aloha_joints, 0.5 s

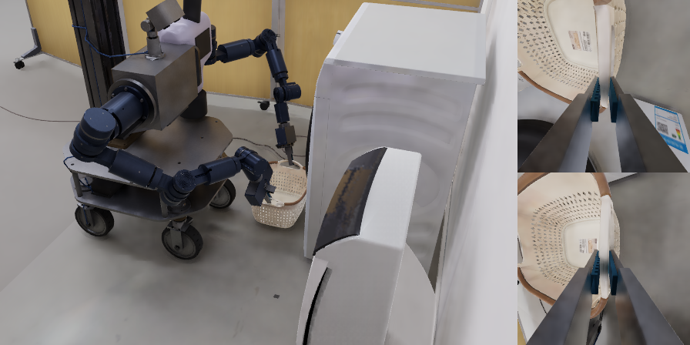R joints 147 -109 13 43 -127 56 63, 402 70 183, 20 41 -89, 0 -91 -42, 9. L joints 2 32 43 -100 97 -15 -47, 407 354 185, 34 -40 -85, 1 91 -42, 9. Camera 917 -1474 1426, -28 78 -56, 94 34 0
[0.040, 0.554, 0.753, -1.746, 1.687, -0.255, -0.813, 0.10, 2.560, -1.906, 0.226, 0.755, -2.217, 0.969, 1.101, 0.10]

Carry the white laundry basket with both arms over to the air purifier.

[0.010, 0.537, 0.737, -1.781, 1.704, -0.296, -0.838, 0.00, 2.577, -1.881, 0.233, 0.821, -2.227, 1.002, 1.135, 0.00]
